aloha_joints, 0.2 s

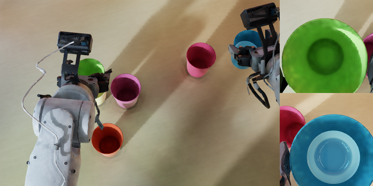R joints -72 -66 100 -103 -66 -4 66, 531 -386 187, 77 0 -64, 0 -100 0, 85. L joints 52 -100 -65 -76 86 5 -61, 583 -10 158, 65 -26 -71, -37 -93 0, 83. Camera 179 -12 1037, 34 -10 -94, -29 -96 0
[0.910, -1.740, -1.139, -1.323, 1.495, 0.083, -1.062, 0.69, -1.262, -1.160, 1.750, -1.802, -1.150, -0.061, 1.145, 0.70]

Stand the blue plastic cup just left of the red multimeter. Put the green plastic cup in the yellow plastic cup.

[0.930, -1.734, -1.137, -1.252, 1.493, 0.073, -0.981, 0.54, -1.180, -1.125, 1.759, -1.679, -1.135, -0.102, 1.120, 0.54]
